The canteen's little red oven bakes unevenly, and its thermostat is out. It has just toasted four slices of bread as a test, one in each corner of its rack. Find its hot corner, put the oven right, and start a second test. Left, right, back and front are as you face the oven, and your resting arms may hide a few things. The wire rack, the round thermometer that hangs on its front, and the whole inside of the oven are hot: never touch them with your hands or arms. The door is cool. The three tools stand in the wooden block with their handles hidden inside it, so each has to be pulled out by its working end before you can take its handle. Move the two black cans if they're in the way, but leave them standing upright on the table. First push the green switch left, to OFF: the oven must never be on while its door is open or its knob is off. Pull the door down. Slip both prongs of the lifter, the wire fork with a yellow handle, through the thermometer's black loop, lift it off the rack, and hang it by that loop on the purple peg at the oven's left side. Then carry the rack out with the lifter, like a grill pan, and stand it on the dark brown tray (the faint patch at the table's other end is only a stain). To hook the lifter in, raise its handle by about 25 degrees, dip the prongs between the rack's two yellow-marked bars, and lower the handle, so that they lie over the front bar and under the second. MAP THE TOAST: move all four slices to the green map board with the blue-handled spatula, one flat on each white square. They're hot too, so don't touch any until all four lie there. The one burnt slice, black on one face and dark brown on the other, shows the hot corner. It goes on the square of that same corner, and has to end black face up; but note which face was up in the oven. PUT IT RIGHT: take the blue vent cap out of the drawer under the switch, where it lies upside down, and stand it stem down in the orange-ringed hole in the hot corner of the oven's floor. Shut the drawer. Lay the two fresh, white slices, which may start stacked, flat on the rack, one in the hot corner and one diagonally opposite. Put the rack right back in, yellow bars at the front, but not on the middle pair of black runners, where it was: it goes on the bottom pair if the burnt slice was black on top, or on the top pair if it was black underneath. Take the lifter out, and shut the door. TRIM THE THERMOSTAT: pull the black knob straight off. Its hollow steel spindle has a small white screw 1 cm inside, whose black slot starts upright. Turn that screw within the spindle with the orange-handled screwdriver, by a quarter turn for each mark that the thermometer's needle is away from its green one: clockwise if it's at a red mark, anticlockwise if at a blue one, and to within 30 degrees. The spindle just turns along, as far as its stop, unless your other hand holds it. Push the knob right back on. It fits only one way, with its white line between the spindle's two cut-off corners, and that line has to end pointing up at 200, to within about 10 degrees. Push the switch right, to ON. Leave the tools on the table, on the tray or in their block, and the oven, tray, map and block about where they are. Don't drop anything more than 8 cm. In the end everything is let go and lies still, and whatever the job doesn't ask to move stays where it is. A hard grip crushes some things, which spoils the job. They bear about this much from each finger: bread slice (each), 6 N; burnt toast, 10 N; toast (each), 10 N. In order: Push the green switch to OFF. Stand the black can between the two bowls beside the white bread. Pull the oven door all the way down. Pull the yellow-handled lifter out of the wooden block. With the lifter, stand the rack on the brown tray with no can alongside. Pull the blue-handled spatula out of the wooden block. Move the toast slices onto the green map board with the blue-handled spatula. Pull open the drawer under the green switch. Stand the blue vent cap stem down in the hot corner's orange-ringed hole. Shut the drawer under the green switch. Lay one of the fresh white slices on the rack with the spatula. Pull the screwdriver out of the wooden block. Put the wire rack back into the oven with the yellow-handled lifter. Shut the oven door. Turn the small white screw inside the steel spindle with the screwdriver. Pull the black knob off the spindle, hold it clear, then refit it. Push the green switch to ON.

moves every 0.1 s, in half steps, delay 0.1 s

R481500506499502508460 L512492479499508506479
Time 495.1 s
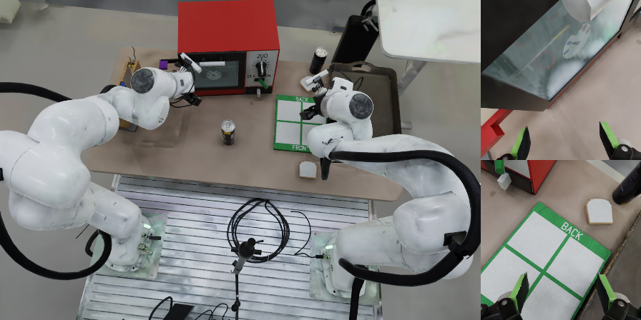C567 R572763417486584553586484548086e606657288 L457765432523585547580511441086e399657310

R459500511500504514460 L521486457495516511479
R440502525504504518460 L530472442493520513481
R439504531508504517460 L528466443493520513491
R447506532508506517460 L529468451493518513500
R449502532509504513460 L530460459493520513500
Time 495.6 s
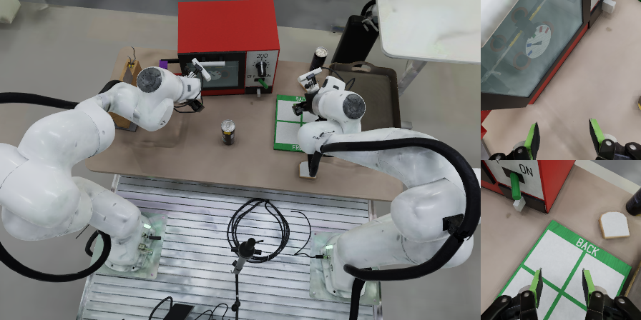C567 R559764422477579556590495544043e605658296 L465759419521590539568516428065e396658303

R449500534509504509460 L529450467493520513500
R445502534509504507467 L531444468493520513500
R445502532507504507477 L530440477493520511500
R447500530507502507487 L529438487493520511500
R447498528507502507500 L527434493493522511500
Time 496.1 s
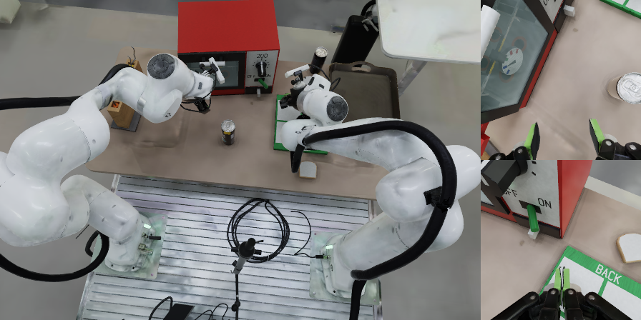C567 R546764430473574562591498541000e599659307 L472745412518593531551518416065e393659299

R468498520 L518460496495512507500
R477500515 L517462508495512507500
R479496512502500502500 L518454516493518509500
R471498513 L524434517491520511500
R483502510 L521440528489522513500
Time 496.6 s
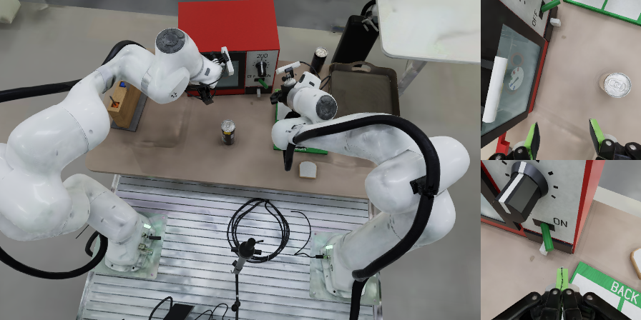C567 R538764434472571564591499541000e595661312 L478731414514596524536517408065e396658305

R496500504 L518452536490524515500
R504496502 L514462539491518511500
L510474535491514511500
L502484532493514511500
L502486534493514511500
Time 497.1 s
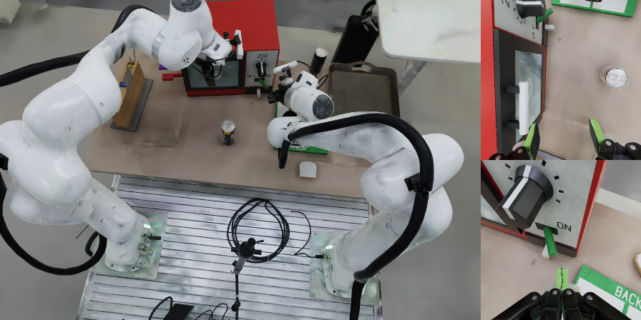C567 R538764435472571565591499541000e594661313 L480723422507599515518513403065e403657317

L505488528495510509500
L502490518497508506500
L500494516496506504500
L500498514496506504500
L500498516496506504500
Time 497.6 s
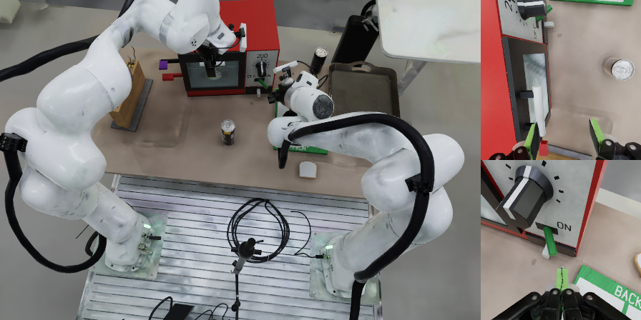C567 R538764435472571565591499541000e594661312 L481722427502599511511511401065e408658324

L502496514498506504500
L500496514496504504500
L499498512498504504500
L499498508
hold
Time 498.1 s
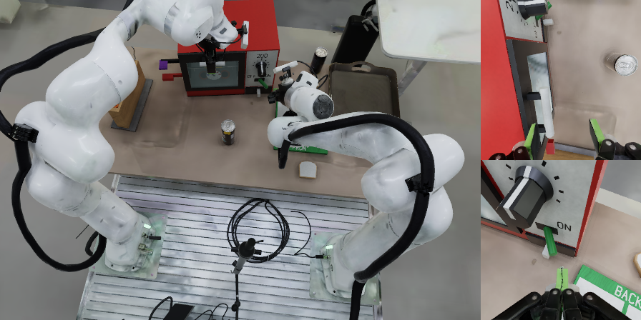C567 R538764434472571564591499541000e594661313 L481722431499600509506509401065e411659328

hold
hold
hold
R496514523500502502500
R491528545
R476532553
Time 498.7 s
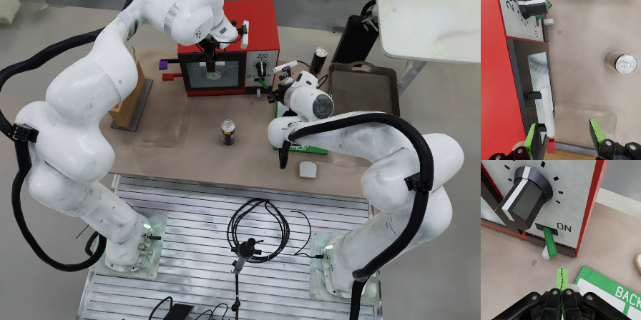C567 R538766438472571564592500540000e593662315 L481721431499600509506509401065e411659328

R460524541
R441504513
R500500500
R500500500500500500500
R522504498
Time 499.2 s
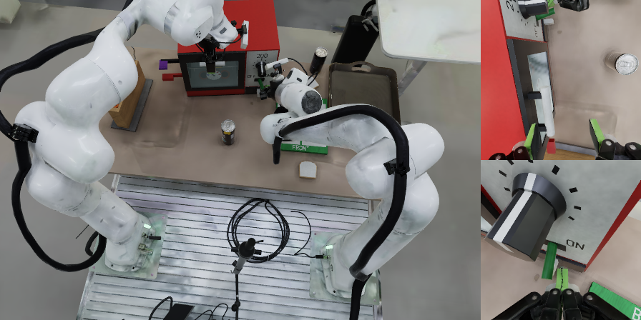C567 R534770442472571565592500540000e588665321 L481721431499600509506509401065e411659328

R496498496
R488500497
R506504503
R502502504
R496502500
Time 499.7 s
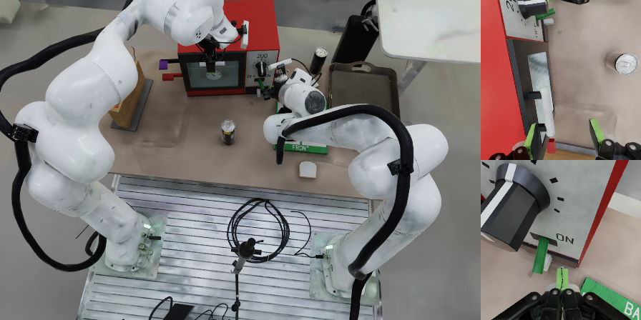C567 R534769441472571564592500540000e589665321 L481721431499600509506509401065e411659328

hold
hold
hold
hold
hold
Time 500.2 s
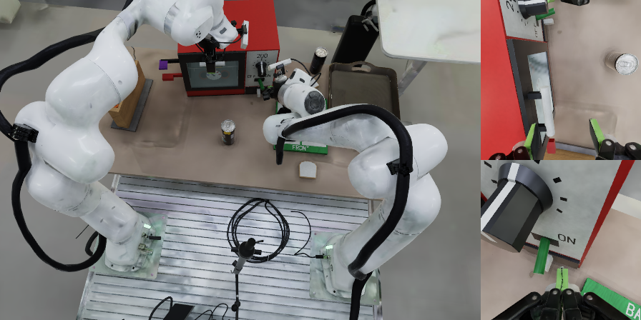C567 R534770441472571564592500540000e588665321 L481721431499600509506509401065e411659328

hold
R490498503
R480498504
R474498505
R477498507500498502500
R478498504
R474498501
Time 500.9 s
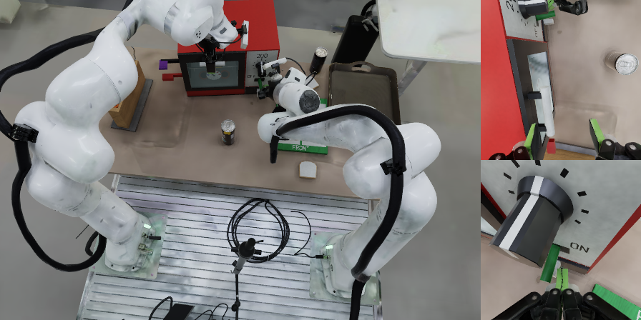C567 R529769443471571564591501540000e585666321 L481721431499600509506509401065e411659328

R467500496
R463500494
R472500499
R474500499
R483484476
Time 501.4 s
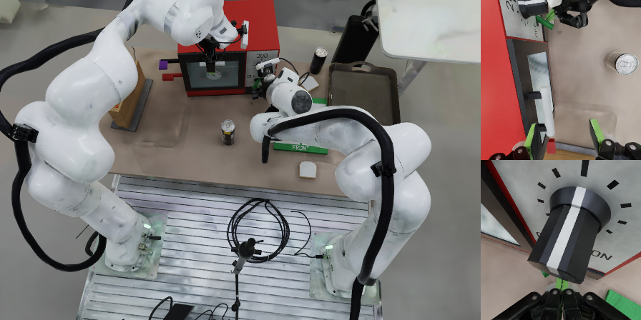C567 R523769442472571565592501540000e583666319 L481721431499600509506509401065e411659328

R487468453
R492458428494490503540
R506464425490482503540
R522474443490482501540
R510472441488480503540
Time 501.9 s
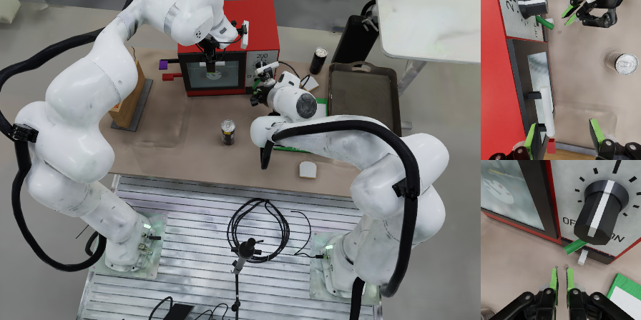C567 R523761428465573559588503548022e590661310 L481721431499600509506509401065e411659328

R494476430484476504540
R496476442486478504540
R492476447488484501540
R482480442488486499536
R474476428486486498526
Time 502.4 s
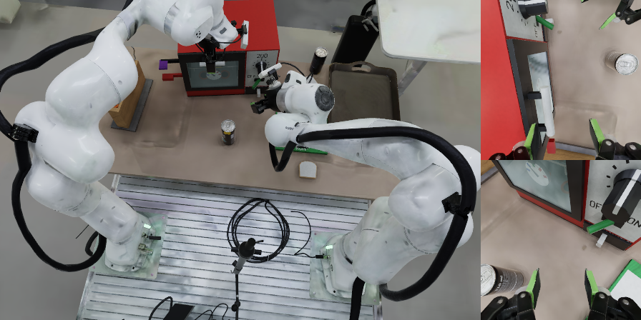C567 R519755414455578543578511561068e605658302 L481721431499600509506509401065e411659328

R489480457492492499517
R480488466493498495508
R461496458495500490500
R444488444493498487500
R470490469495500492500
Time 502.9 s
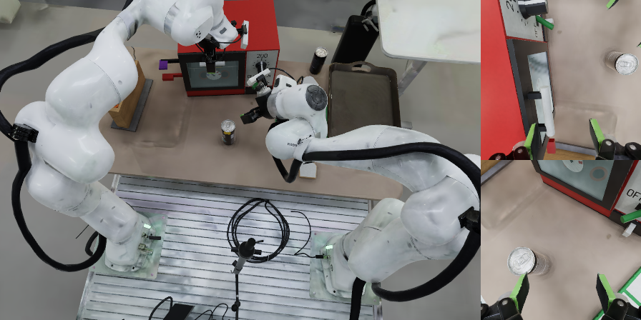C567 R510751401458583536576511564085e608658297 L481721431499600509506509401065e411659328

R477498476497498488500
R471506471496496486500
R458506464496496484500
R468502479497498488500
R480504486497500490500
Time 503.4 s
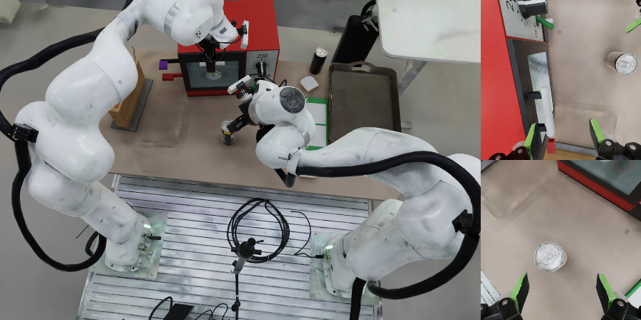C567 R503752395466588533575504566085e604658296 L481721431499600509506509401065e411659328

R487500489
R491502489500498496500
R493504491500496496500
R489506487497496494500
R487504489497496494500
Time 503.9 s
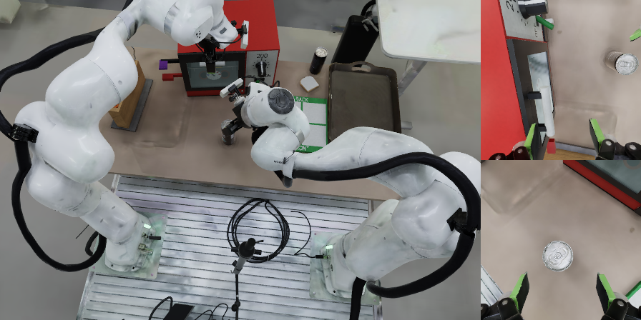C567 R499753392469590531574502568085e602658297 L481721431499600509506509401065e411659328

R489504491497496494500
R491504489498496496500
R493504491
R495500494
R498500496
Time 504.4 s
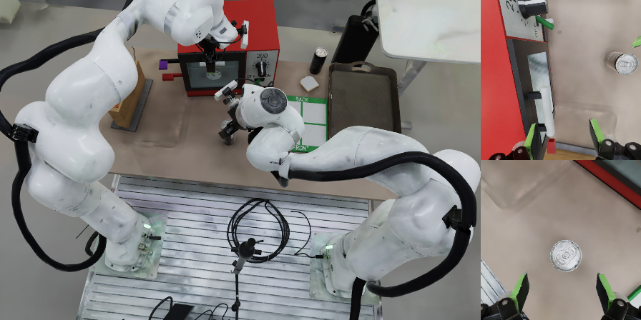C567 R497753390471591530572501569085e600658298 L481721431499600509506509401065e411659328

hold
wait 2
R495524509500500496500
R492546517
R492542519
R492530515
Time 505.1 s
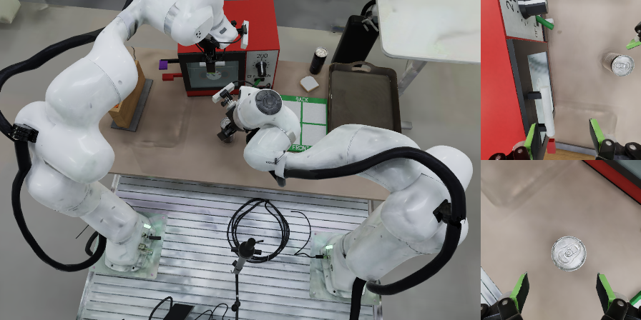C567 R496761392473592529572500569085e596659301 L481721431499600509506509401065e411659328

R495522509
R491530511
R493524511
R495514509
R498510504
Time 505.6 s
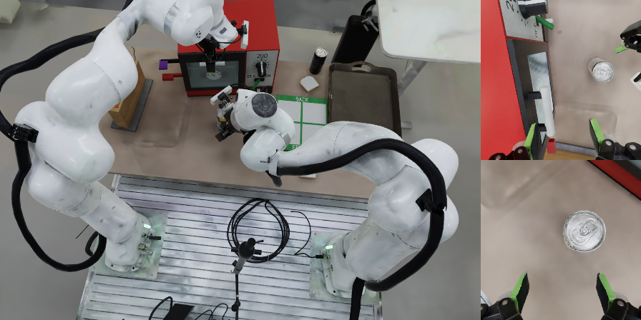C567 R494766394473592529572500569085e592660305 L481721431499600509506509401065e411659328

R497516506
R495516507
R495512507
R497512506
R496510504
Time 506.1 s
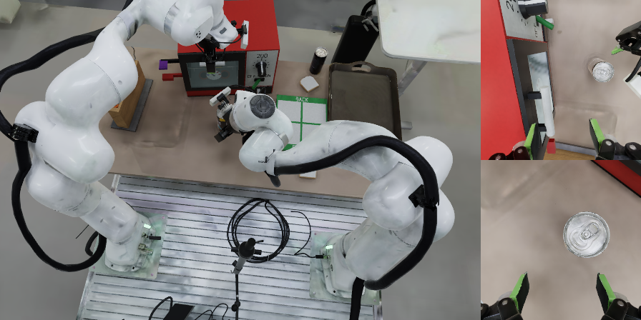C567 R493769395473592529572500569085e590660307 L481721431499600509506509401065e411659328

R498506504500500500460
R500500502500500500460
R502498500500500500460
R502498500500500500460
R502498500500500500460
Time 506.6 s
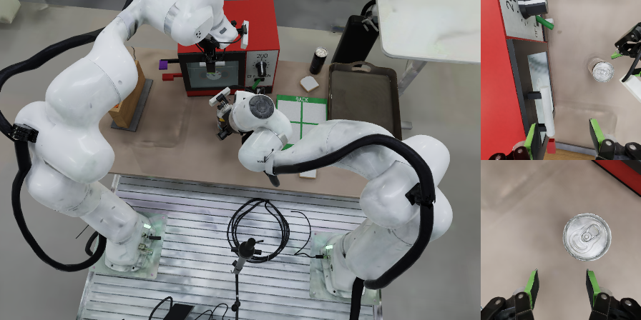C567 R493770396473592529572500569052e589661308 L481721431499600509506509401065e411659328

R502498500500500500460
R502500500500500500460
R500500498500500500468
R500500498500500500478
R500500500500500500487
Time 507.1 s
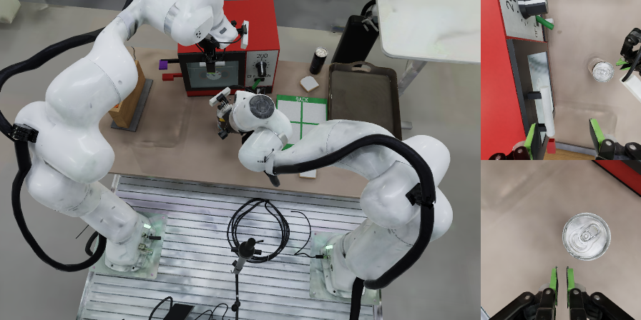C567 R493770396473592529572500569003e589661308 L481721431499600509506509401065e411659328

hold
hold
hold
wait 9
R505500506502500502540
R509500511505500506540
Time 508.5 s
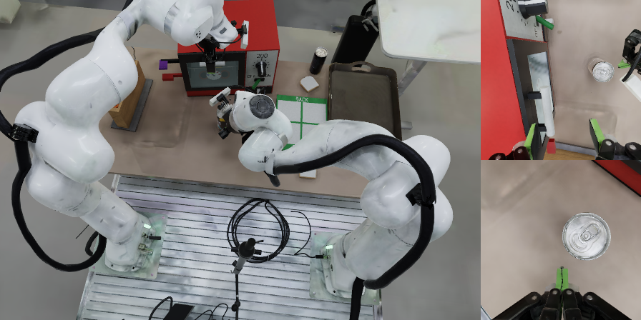C567 R493770396472592529572500569003e589661308 L481721431499600509506509401065e411659328

R516500514507498507540
R517500512507498505540
R515496510507500505540
R511498511507500505540
R506500517505500506540
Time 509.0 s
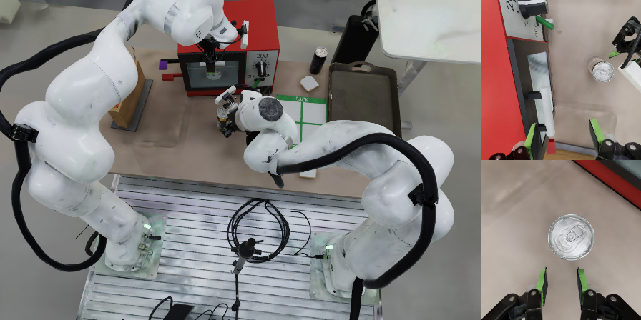C567 R496770399468588534572499569050e590661308 L481721431499600509506509401065e411659328

R498500522505500506535
R483500530502500504526
R475504529500500500517
R475502525500500500507
R484500516
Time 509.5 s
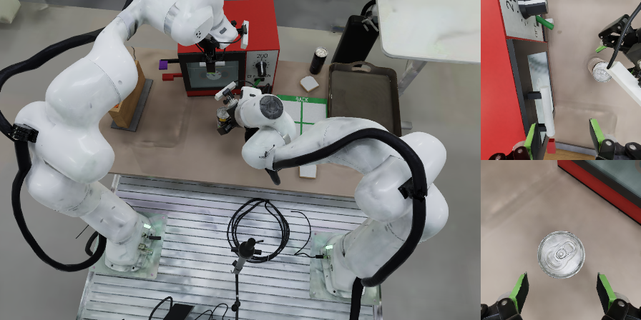C567 R493770406466587536572500569085e587662311 L481721431499600509506509401065e411659328

R489500511
R489500511
R487500513
R489502511
R489500511
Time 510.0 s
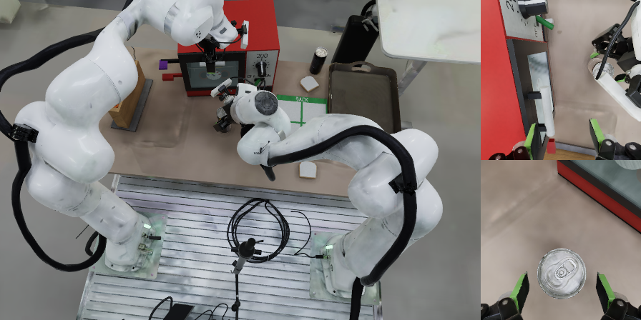C567 R490771408466587536572500569085e584663314 L481721431499600509506509401065e411659328

R489500511
R493500509
R496500504498500500460
R500500500498500500460
R500500500500500500460
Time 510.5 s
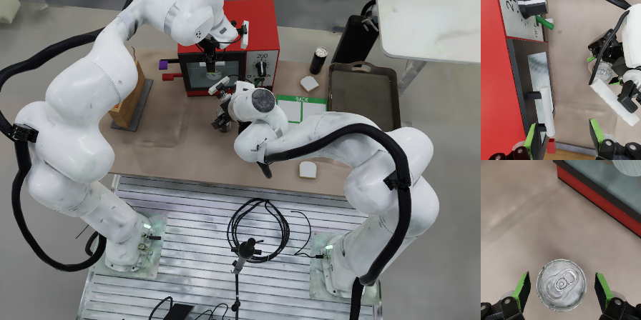C567 R489771410466587536572500569077e583664315 L481721431499600509506509401065e411659328

R500500500500500500460
R500500500500500500460
R500500500500500500460
R500500500500500500460
R500500500500500500460
